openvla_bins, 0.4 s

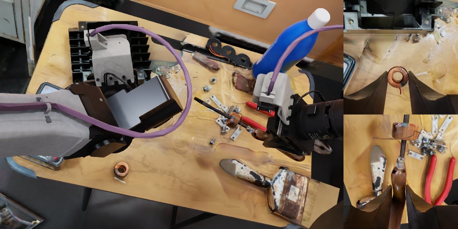R 178 43 685, -67 13 73, 30 -86 42, 19. L -96 -15 689, -9 -39 92, 99 -11 5, 29. Camera 698, 24 -37 -90

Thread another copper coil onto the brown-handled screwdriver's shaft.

128 128 128 128 128 128 0 145 116 118 111 174 103 45
